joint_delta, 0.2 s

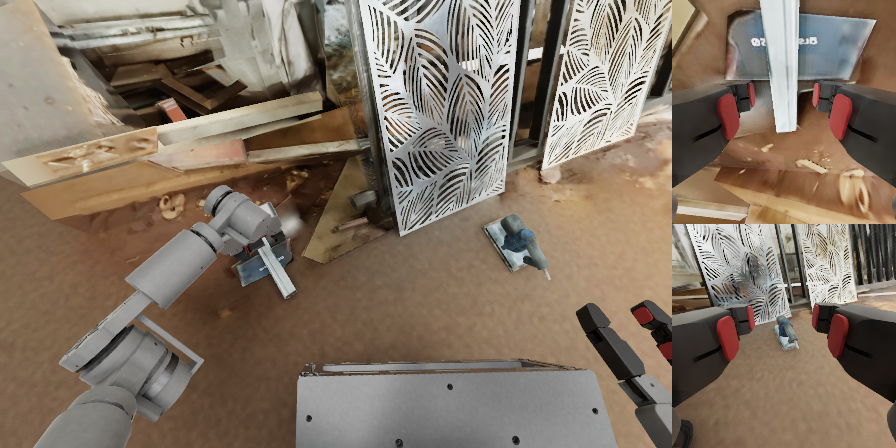R joints 20 -107 93 113 -35 30 -158, 278 -434 318, 93 2 -38, 2 -100 0, 106. L joints -124 -75 143 -57 -31 70 117, 528 432 19, 9 6 -99, -44 90 2, 106. Camera 261 199 941, 35 -2 -94, -2 -100 2

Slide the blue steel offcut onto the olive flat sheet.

L497496501506498503501499
